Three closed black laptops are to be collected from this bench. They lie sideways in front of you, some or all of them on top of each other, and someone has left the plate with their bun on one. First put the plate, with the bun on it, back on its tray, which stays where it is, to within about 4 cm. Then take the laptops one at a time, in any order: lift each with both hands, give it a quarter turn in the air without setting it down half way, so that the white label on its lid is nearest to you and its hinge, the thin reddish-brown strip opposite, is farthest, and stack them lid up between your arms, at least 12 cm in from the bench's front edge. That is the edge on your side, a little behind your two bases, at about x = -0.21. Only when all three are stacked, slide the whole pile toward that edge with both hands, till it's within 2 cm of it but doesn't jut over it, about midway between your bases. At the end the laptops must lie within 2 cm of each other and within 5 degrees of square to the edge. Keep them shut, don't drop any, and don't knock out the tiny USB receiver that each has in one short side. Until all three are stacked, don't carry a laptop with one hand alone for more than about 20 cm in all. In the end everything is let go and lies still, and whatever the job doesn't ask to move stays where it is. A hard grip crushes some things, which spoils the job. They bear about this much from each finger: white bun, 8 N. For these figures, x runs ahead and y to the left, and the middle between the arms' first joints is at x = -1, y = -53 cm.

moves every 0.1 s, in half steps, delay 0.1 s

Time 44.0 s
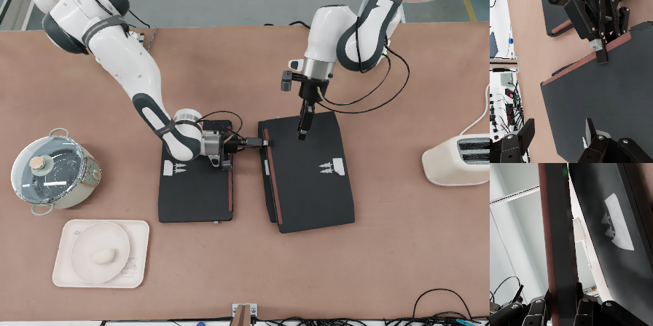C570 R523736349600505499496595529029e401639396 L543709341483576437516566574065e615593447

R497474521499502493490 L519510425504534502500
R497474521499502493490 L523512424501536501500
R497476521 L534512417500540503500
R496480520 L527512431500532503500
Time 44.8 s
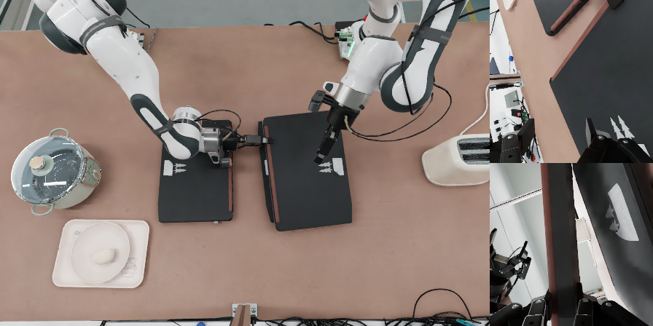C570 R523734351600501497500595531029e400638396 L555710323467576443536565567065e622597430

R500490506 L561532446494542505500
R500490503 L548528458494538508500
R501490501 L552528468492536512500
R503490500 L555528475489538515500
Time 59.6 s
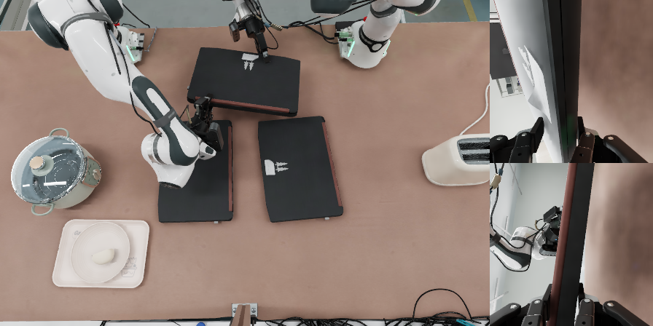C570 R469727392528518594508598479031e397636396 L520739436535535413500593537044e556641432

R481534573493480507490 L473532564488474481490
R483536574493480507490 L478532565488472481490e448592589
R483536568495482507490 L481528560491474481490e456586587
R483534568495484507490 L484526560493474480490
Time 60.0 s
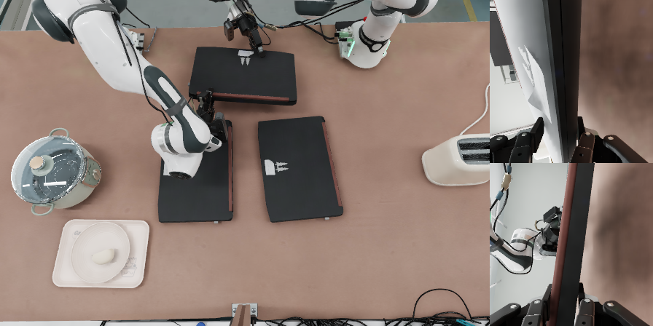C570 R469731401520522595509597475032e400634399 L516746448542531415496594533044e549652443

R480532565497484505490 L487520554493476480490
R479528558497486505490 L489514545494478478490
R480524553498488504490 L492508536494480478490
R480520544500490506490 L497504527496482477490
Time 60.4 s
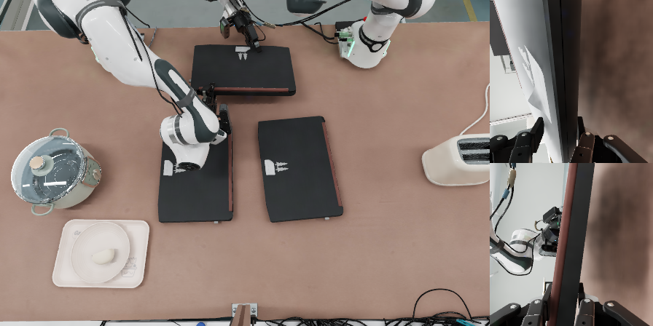C570 R469735408515524596510596474032e403633401 L514750458546530417494595531044e545659453

R479516537500492506490 L499498517497484479490
R480512531500492506490 L502496511497484479490
R480510526500494506490 L505492503497486479490
R480508523500494506490 L506490500497488479490
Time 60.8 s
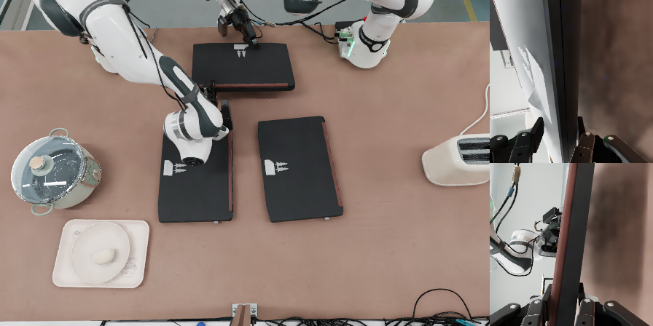C570 R469737413512525596511596474032e404633402 L512752464549530418493595530044e544664459

R480508523500494506490 L507490499497488479490
R480508526501492507490 L508490501497488479490
R480508526501492507490 L508490503497488479490
R480506523502494506490 L509488498497488479490
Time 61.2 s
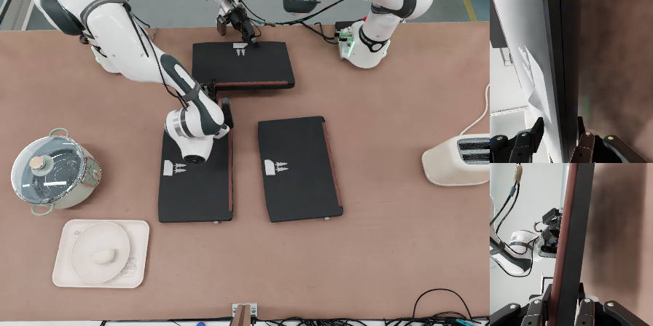C570 R469737414512525596511596473032e404632403 L511753466550530419492595530044e544666461

R479506519502494506490 L512488492497490479490
R478504514502494506490 L512486487497490479490
R478504511501496504490 L514486482497492479490
R478502509502496506490 L513484481497492479490
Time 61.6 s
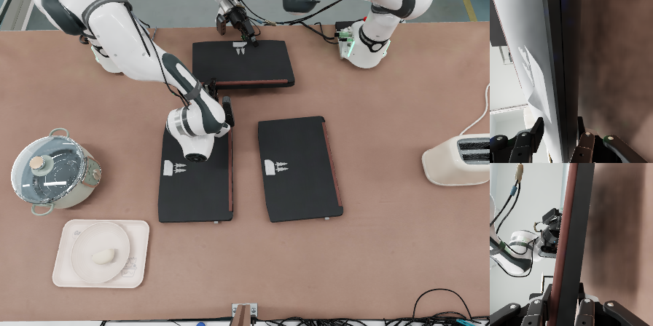C570 R469738415511525596511596473032e404632403 L511753467551530419492595530044e544667463

R478502509502496506490 L513484481497492479490
R477502510502496506490 L511484482497492479490
R478502511502496506490 L510486484498492483490
R479498513502496506490 L507486486498494489490
R481496514505496506490 L506488489496496493490
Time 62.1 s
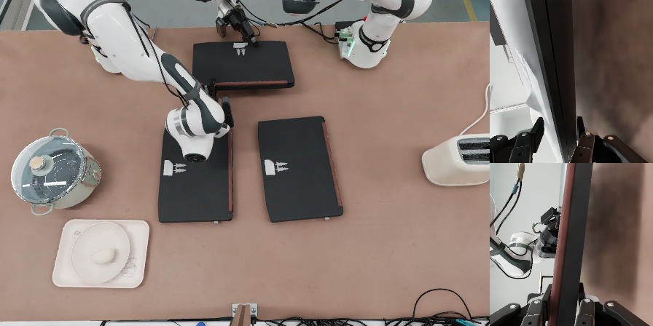C570 R469739415511526596511595472032e404632403 L512753466555526421499595531043e544669463

R484496515504494504490 L506490492
R488496513504494504490 L505492493
R491496514504496504490 L505494493
R494496511 L503496492
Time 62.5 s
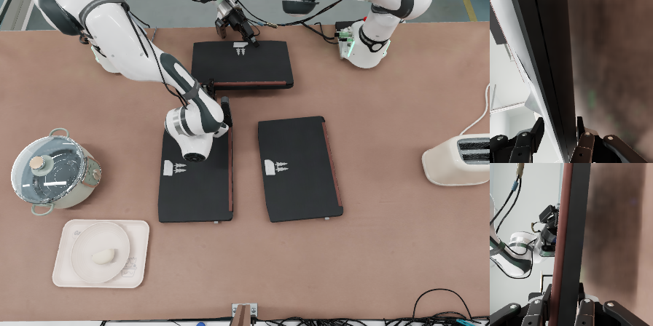C570 R467739415510527596510596472031e403632402 L512752466557525421502595531043e544670464

R494496508 L502496493
R497496505 L501498492
R498496504 L499498493
R501498504 L499498493
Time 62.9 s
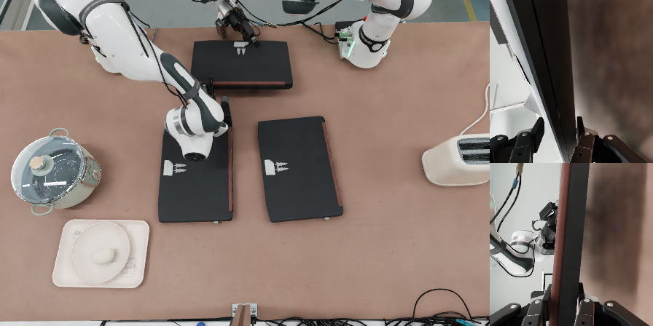C570 R466738416509526596508596474031e403632402 L513751466557524421502595530043e544670464

L499498493
R503500503 L499498496
R504502502 L499498496
R504502502 L498498494
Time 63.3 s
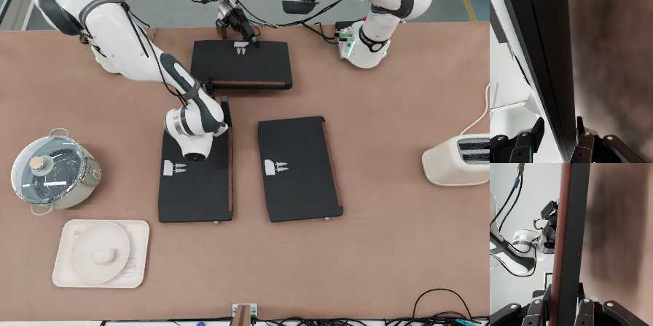C570 R466738416508525596508596474031e403632402 L513751466557523421501596529043e544670464

R504502502 L498498494
R504502502 L498498494
R506502500 L498498494
R506504500 L498498494
R506520495505498493490 L496500493506500498490
R506536489510496491490 L495500491512498495490
R507544486513496488490 L495500491513498494490
R507548483515496487490 L494500490515496492490
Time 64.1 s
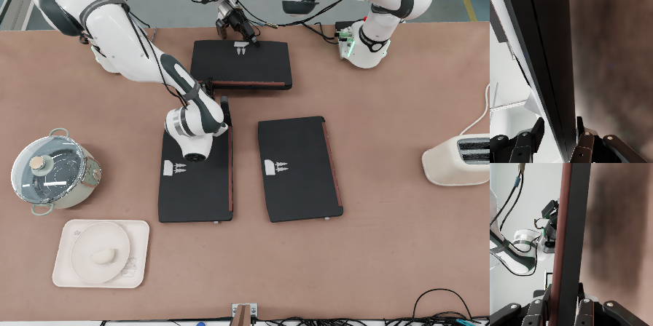C570 R466738416508524597509597476031e404633402 L513752466558523422502595530042e544670464

R507540486509496489490 L495502491514498495514
R506530489503496492490 L495504491514498498512
R506522492495496494490 L496504498516500500521
R506516492489498494490 L500504506518502500517
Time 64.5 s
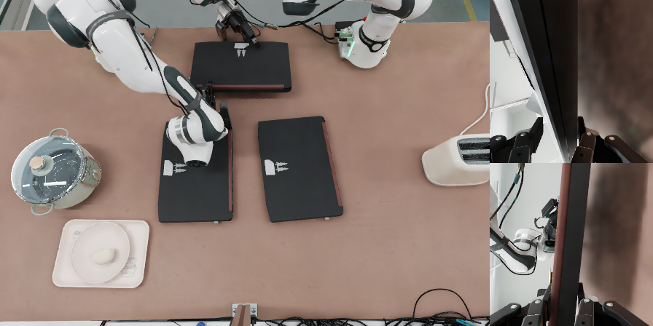C570 R465742416508519598512597480030e405638399 L514752465560525424503594533050e544670462

R508514491485500495490 L503504516521504500512
R506514489482502497490 L507512526527506500500
R505514490480502499490 L511514536527508500505
R502516490479504500490 L513518545527508500500
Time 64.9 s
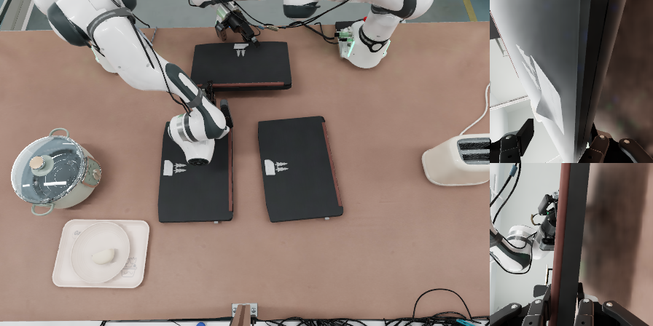C570 R465742417506522597515596478030e405637400 L514752464562528427503593538067e544669459

R502518487482504500490 L515518553524508500500
R501520483484506500490 L515516559521508500500
R500520476486506499490 L514516555518506500500
R500520473489506499490 L515512556517506501500
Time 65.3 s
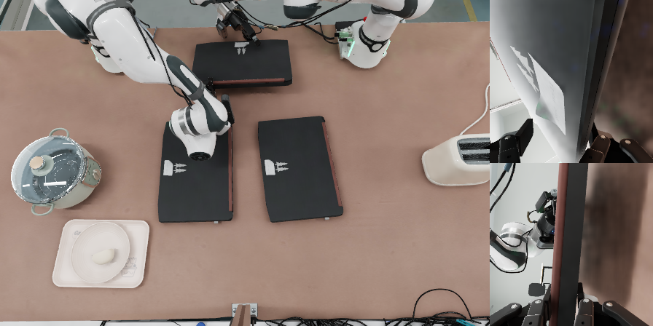C570 R466742419505525597515595474030e405634402 L515752467561532427503591542068e544668458

R499520469489508499490 L516508558514506501500e501480513
R499520469489508499490 L516506561514506501500
R499516469490508501490 L515504556513506502500
R500510473493506501490 L511498552513506502500
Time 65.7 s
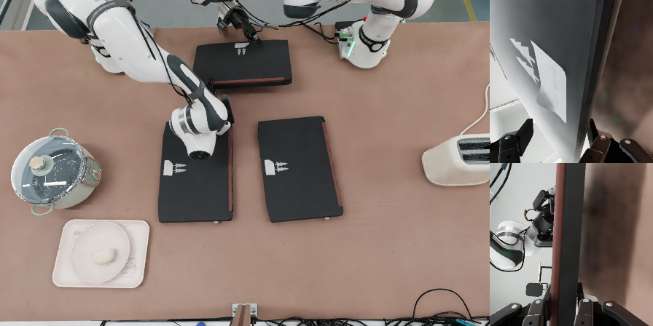C570 R466744419505527596516595472029e405634402 L516752469562533428504590544068e544668458

R503506479494506500490 L508492549511506504500
R504508483494504500490 L506486543508506503500
R507508486494504500490 L505486539508506503500
R507508486494504500490 L502490536507506505500
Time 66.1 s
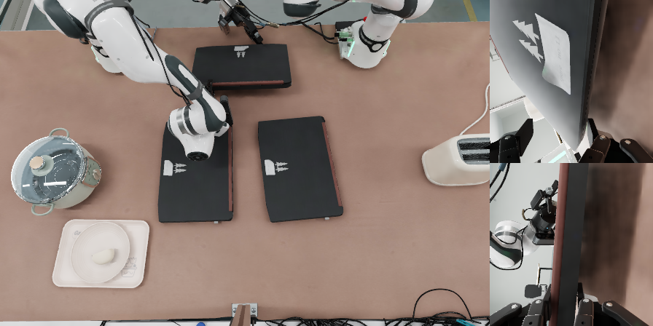C570 R465744418506529596514595471031e405634402 L518750472562532429505589544068e544666459

R506502489497504497469 L498508531509506508500
R506502489497504497469 L501526531511506506500
R506502489497504497469 L504536531512504505500
R506502489 L505540530512504505500
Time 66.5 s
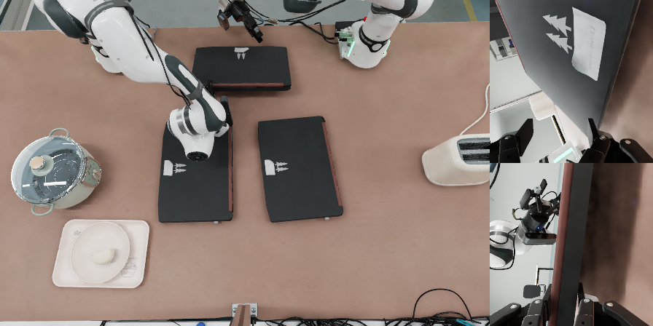C570 R465744418506529596514595471031e405633402 L517746472561532427505590544068e544664459

R506502489 L502538530512504505500
R506502489 L500532524510502505500
R506504489 L498520515505500503500
R506504492 L497512508
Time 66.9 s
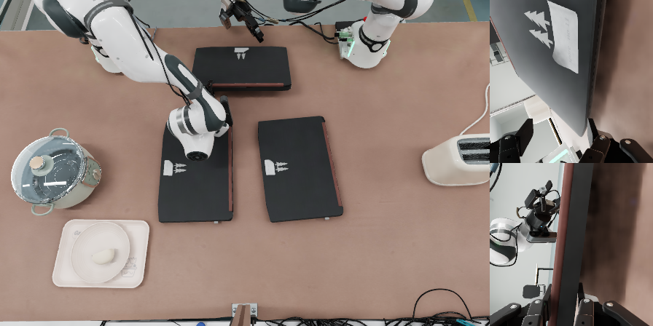C570 R465744417506529596514594471031e405633402 L518749475559535427505588547068e544664459

R506506492 L497506503
R507506496 L497504500
R507506496
R507506499
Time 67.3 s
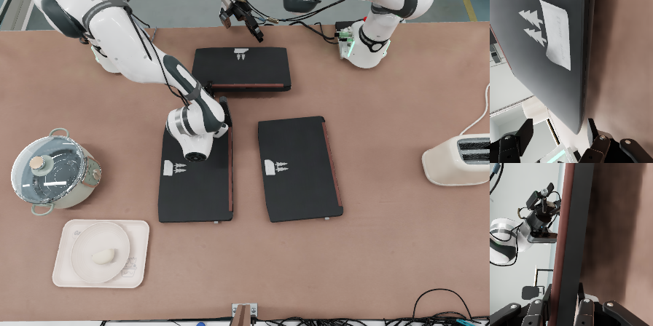C570 R465744416507529595515594470031e404633402 L518750476559536428504588548068e544664460

R507506499
R507504499
R507504499
R506504500 L503504500
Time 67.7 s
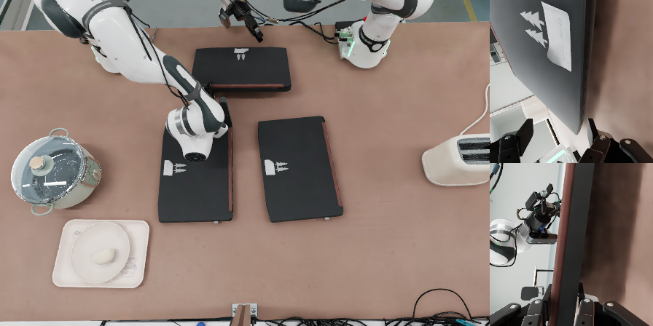C570 R465744416508530595515594470031e404633402 L517750476559537428504588548068e544664460

R506502500 L503504500
R506502500
R505500503
R505500503
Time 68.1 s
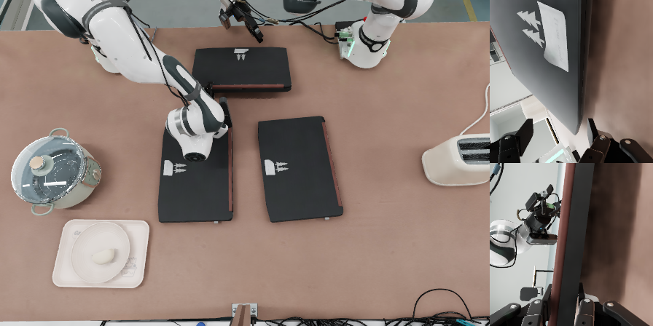C570 R465744416508530595515594469031e404633402 L518751476560537429504588548068e544665460

R505500503 L500496500
R504500502 L500496500
R504500502 L500496500
R503500503 L500496500
R503500503 L500496500
R503500503 L500496500
R508496509501496501490 L500474503500500500473
R515494514501494501490 L500454506500500500473
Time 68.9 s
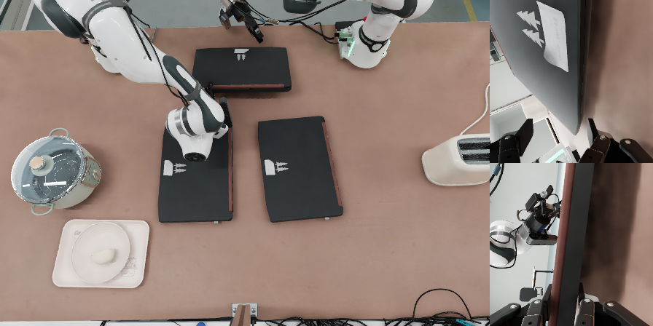C570 R466745416508530595515594469031e404633402 L518751475560536428504588548068e544664460

R511494512501494501490 L498430510501500501473
R506494510501494501490 L497414508501502501488
R501498510499500511490 L496420504
R497500508499508520490 L496436498
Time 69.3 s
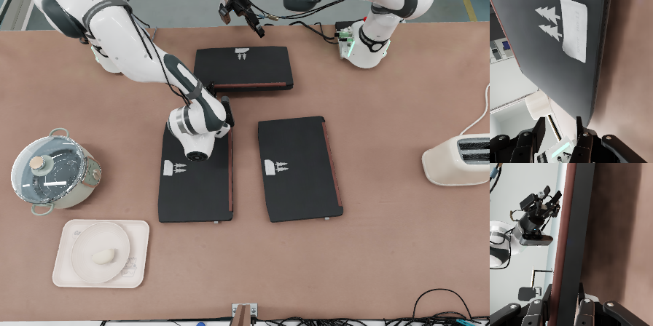C570 R467744416508531595517593468031e404633402 L518742478560536429504588548040e544662460

R497502508497514527490 L500452494
R497502508495518531490 L503464492
R492506512487514525514 L505476490
R489510515480510520509 L505482490
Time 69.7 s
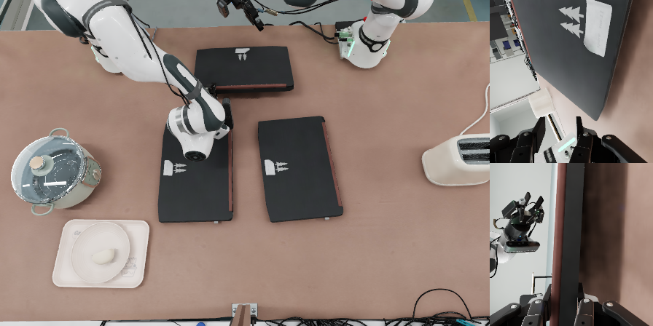C570 R469746415512533593507594466031e404632403 L517736479560536429504588547040e545659460

R489520518475506517521 L505486490
R484526522474502515517 L505488490
R478516530482498513518 L505488490
R474514531485498510509 L505490490
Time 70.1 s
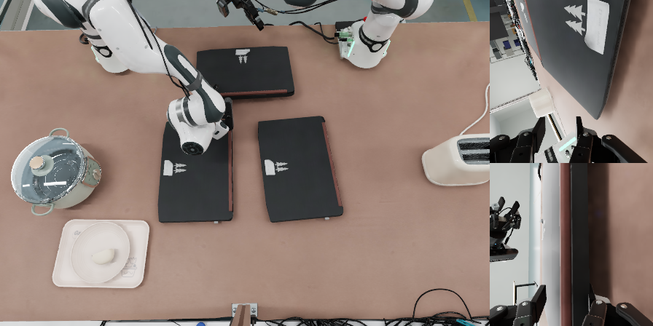C570 R471752414515547587504588452051e405628406 L517736479560536429504588547040e545658460

R471504531492498509510 L503492492
R472500525497498508500 L500496494
R466494519494498508506
R461490513491496508500 L497506503
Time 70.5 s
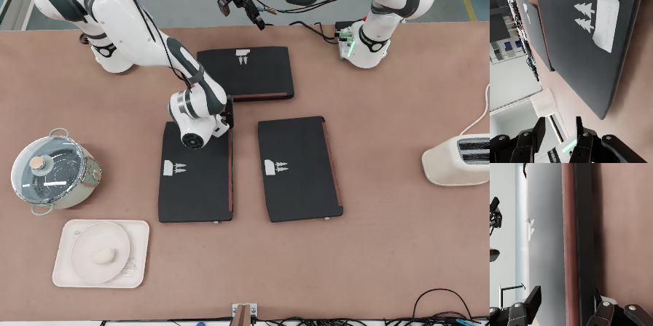C570 R471756415515554583502584445062e405626409 L518734477560536428504588547040e545656459

R456490507485496508508 L498508504
R451492498480496507500 L497506503
R444492491477496507500 L499504501
R440494486474496507500
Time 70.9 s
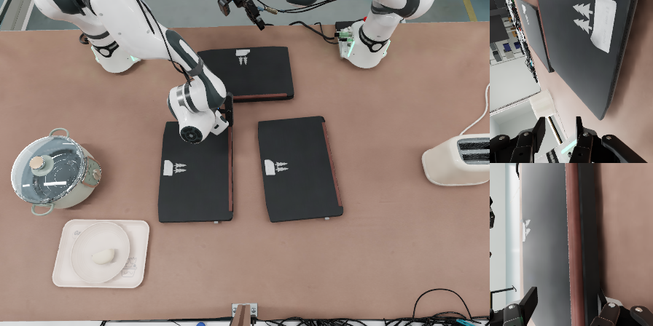C570 R471756414516561577501578438070e404621412 L518735477559537428504588548040e546656458

R436492487477494507500
R434494489478492509500
R434498492480492510500
R434500494482490510500
